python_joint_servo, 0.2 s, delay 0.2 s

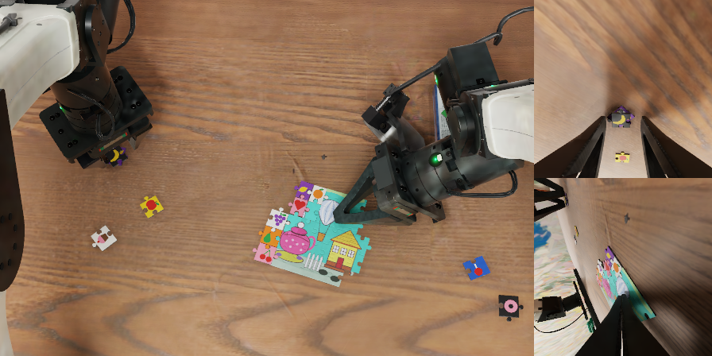R joints 14 129 73 -33 -55 3, 329 -21 12, -20 80 -57, 10 -56 -82, 0. L joints -1 123 85 -53 0 -39, 393 239 18, -1 0 -100, 61 -79 -1, 37. Camera 5 1 850, 39 7 -92, 6 -100 -5
right.servo_j([0.252, 2.243, 1.267, -0.573, -0.965, 0.052])
right.gripper.move(0.000)
left.servo_j([-0.023, 2.155, 1.488, -0.918, 0.002, -0.685])
left.gripper.move(0.037)

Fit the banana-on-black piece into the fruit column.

right.servo_j([0.252, 2.268, 1.247, -0.567, -0.862, 0.066])
left.servo_j([-0.023, 2.155, 1.483, -0.918, 0.002, -0.685])
left.gripper.move(0.036)
